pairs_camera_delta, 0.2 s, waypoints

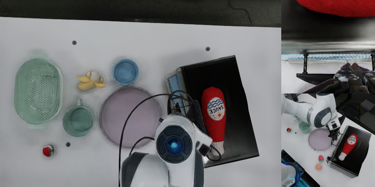R 140 92 834, 21 0 98, 21 98 -5, 0. Camera 1044, 4 -5 -100

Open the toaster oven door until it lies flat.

position x=+4 y=+1 z=+20 rotation rx=+0.2 ry=+0.1 rz=+0.1
